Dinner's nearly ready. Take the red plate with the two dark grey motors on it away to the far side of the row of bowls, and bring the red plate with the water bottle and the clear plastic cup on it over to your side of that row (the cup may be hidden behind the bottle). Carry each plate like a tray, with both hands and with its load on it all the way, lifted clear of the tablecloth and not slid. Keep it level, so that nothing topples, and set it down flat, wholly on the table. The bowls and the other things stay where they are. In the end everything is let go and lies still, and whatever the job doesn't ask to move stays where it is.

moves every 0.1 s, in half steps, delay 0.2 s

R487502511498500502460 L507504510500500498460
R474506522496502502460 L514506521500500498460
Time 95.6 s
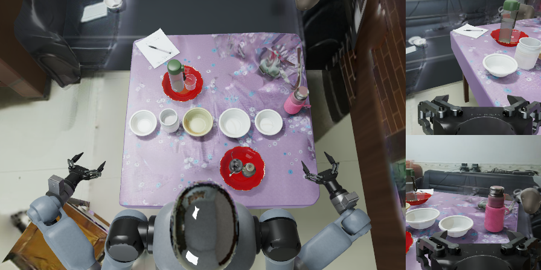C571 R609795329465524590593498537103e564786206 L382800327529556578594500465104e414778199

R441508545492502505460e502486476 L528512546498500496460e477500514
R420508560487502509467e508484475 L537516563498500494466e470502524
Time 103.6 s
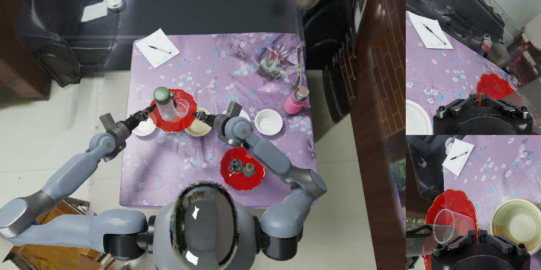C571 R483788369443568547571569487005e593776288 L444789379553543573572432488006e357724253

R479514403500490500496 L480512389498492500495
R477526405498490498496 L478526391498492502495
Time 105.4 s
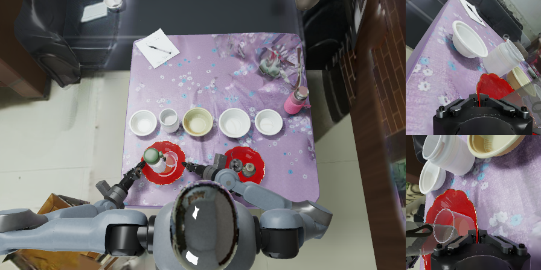C571 R470824325437568538573568497005e599781259 L431825329542543580573432499006e356715248

R502506498 L502502496
R502506498 L502502496
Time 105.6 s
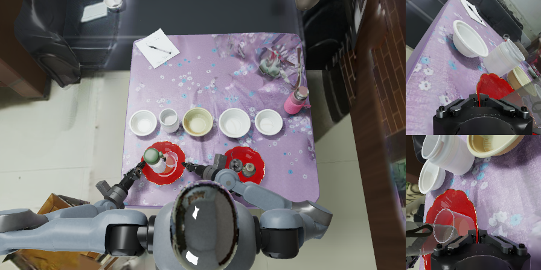C571 R470825325437568538573568497005e599781259 L431825329542543580573432499006e356715248

R502504498 L502502496
R502504498
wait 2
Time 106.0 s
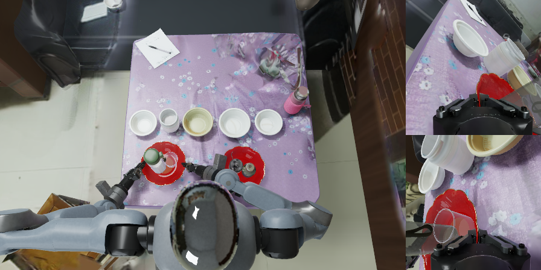C571 R470825325437568537573568497005e600781259 L431825329542543580573432498006e356715248

hold
R500502500500498500514 L500500500500498500514
R500500500500498500510 L500500500500498500509
R500498500500500500526 L500500500500498500524
R500496500500500500519 L498502498500498500518
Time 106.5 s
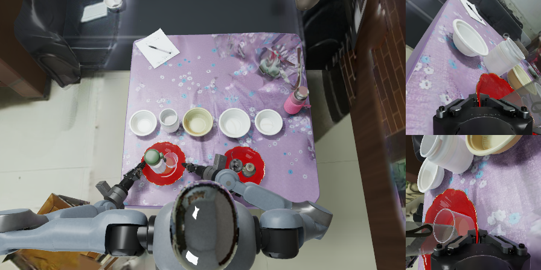C571 R471825325437569537573568497009e600781258 L431825329542543580573432498010e356715248

R504492498500500500523 L489492489500498500523
R510488495500500500514 L484484477500500500514
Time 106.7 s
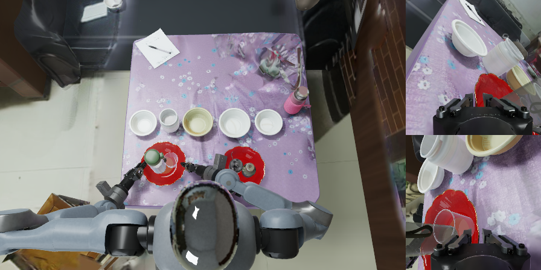C571 R471825325437569537573568498023e600781259 L431825329542543580573432498023e356715248

R524476500500500500508 L476454480498502500508
R534466503 L475430488496502500500
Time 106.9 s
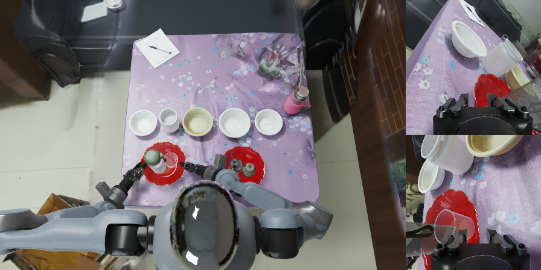C571 R471824325438568537573568498037e600781258 L430823328542542580573432498036e356713249

R545456515502500500500 L485408517494504502500
R550452524504500502500 L499400538490506501500
